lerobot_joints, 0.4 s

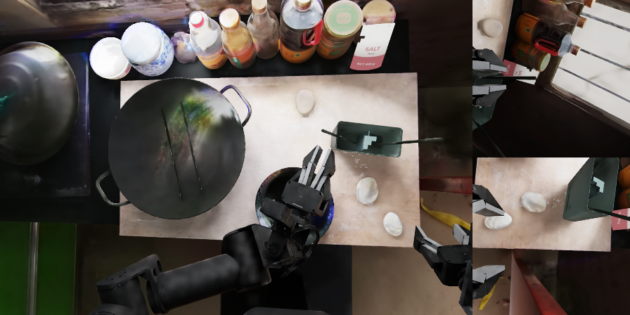R joints 71 -31 -30 -155 -57 55 -21, 162 -311 143, 46 4 -88, 9 -100 0, 68. L joints -1 24 -72 -105 29 -23 45, 318 -73 191, 92 -39 -11, -31 -85 43, 19. Camera 280 12 871, 5 14 -99, 1 -99 -14
{"right_j1.pos": 71.0, "right_j2.pos": -31.3, "right_j3.pos": -30.4, "right_j4.pos": -154.6, "right_j5.pos": -57.3, "right_j6.pos": 55.0, "right_j7.pos": -20.6, "right_grip.pos": 64, "left_j1.pos": -0.8, "left_j2.pos": 24.3, "left_j3.pos": -72.2, "left_j4.pos": -104.5, "left_j5.pos": 29.0, "left_j6.pos": -23.3, "left_j7.pos": 45.1, "left_grip.pos": 18}

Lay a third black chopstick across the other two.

{"right_j1.pos": 71.0, "right_j2.pos": -31.3, "right_j3.pos": -30.4, "right_j4.pos": -154.6, "right_j5.pos": -57.3, "right_j6.pos": 55.0, "right_j7.pos": -20.6, "right_grip.pos": 64, "left_j1.pos": -2.5, "left_j2.pos": 22.6, "left_j3.pos": -71.4, "left_j4.pos": -102.4, "left_j5.pos": 30.5, "left_j6.pos": -22.8, "left_j7.pos": 43.8, "left_grip.pos": 19}
